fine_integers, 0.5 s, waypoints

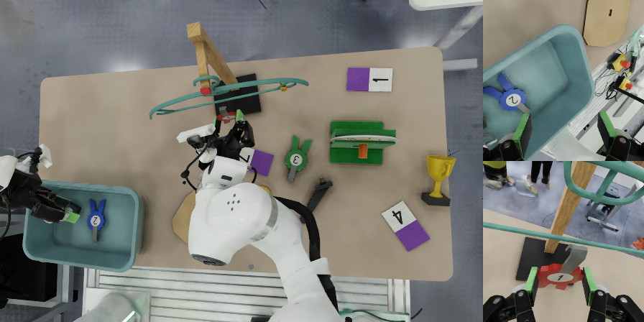R 612 -38 140, 87 3 -49, 18 -95 25, 58. L 379 344 182, -37 -43 -83, -34 -76 55, 80. Camera 467 -210 860, 5 19 -98, 1 -98 -19
61172,-3765,13953,25699,4311,15078,5773,37914,34404,18230,25140,-6038,-3641,8001

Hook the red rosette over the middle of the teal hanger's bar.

61273,-3661,13897,25696,4308,15132,1782,34877,37492,11908,29752,-499,-1742,8035
